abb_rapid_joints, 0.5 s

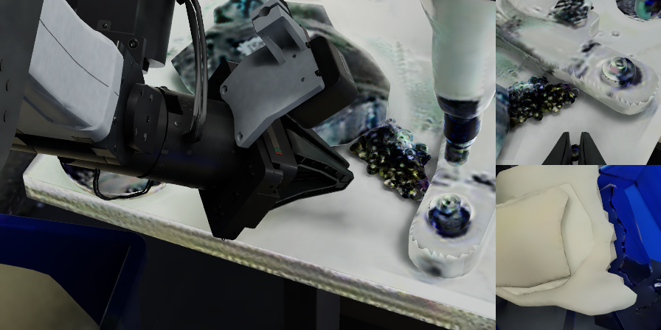R joints -12 77 99 -85 -6 -11, 274 -269 319, 47 0 -88, 1 -100 0, 98. L joints 30 112 54 7 47 47, 425 336 53, 74 -42 -53, -53 -84 -8, 8. Camera -97 -106 751, 50 49 -71, 68 -73 -3
T_ROB_R: MoveAbsJ [-11.8,77.0,99.0,-84.6,-5.8,-11.0], vmax, fine, tool0;
T_ROB_R: g_MoveTo 98.2;
T_ROB_L: MoveAbsJ [30.4,112.4,54.4,7.1,47.4,47.2], vmax, fine, tool0;
T_ROB_L: g_MoveTo 7.7;

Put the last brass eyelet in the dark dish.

T_ROB_L: MoveAbsJ [40.1,115.7,66.8,-15.4,46.6,59.1], vmax, fine, tool0;
T_ROB_L: g_MoveTo 3.6;
